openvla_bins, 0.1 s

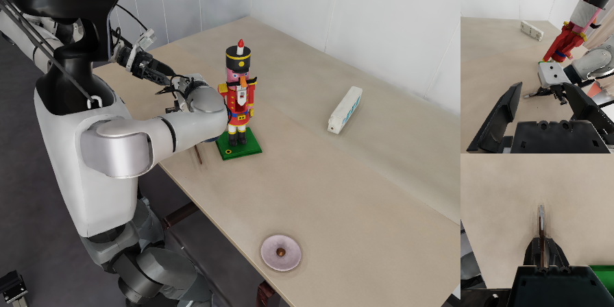R -118 -85 967, -14 31 94, 96 -20 21, 7. L -157 -198 905, 90 39 22, 0 50 -87, 68. Camera 624, 0 -73 -69

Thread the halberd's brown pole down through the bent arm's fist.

128 128 128 128 128 128 0 128 128 128 128 128 128 217
